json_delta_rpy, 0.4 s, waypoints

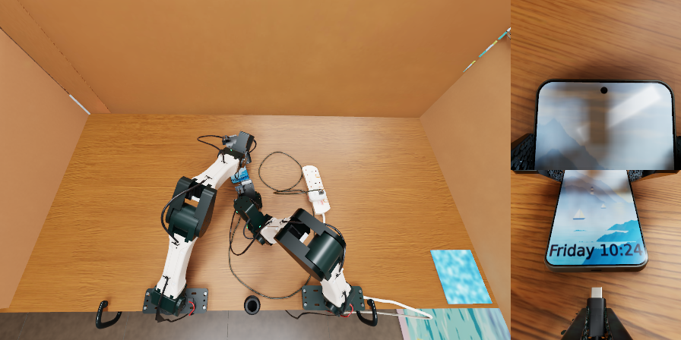R 380 41 14, 84 23 -49, 27 -96 0, 11. L 535 85 15, 53 15 -83, 28 -96 0, 76. Camera 63 12 851, 44 -2 -90, -1 -100 2

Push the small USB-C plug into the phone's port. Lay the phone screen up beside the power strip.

{"right": {"position": {"x": 6.6, "y": 0.7, "z": -0.9}, "rotation": {"roll": 0.1, "pitch": -0.4, "yaw": 0.5}, "grip": 0.00}, "left": {"rotation": {"roll": -0.3, "pitch": 0.9, "yaw": 0.0}, "grip": 0.64}}
